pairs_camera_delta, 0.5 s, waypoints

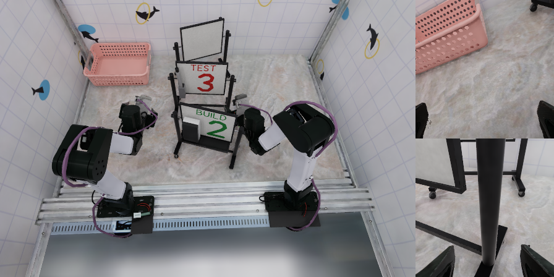R 101 -138 984, -38 -68 63, 92 -33 21, 57. L -280 -127 963, -11 -63 77, 91 24 33, 93. Camera 881, 2 -48 -88

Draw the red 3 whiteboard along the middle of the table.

R: position x=-11 y=-19 z=+20 rotation rx=-2.6 ry=+1.4 rz=-1.0 grip=-10
